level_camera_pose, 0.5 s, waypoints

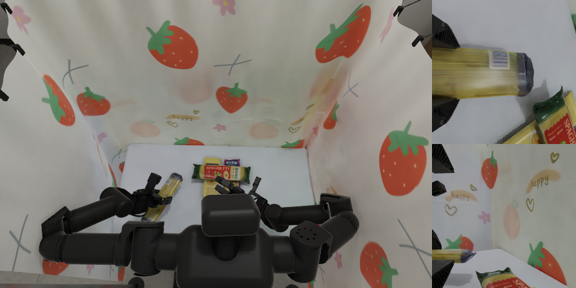R -7 1154 433, -84 0 54, 0 100 0, 108. L -248 1266 396, 31 87 39, 87 -9 -48, 65. Camera 1333, 1 88 48, 100 -1 0
R498789358416500554500600500108 L438816349531587539587491452065

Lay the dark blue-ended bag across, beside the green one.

L452801356565570530576441474048
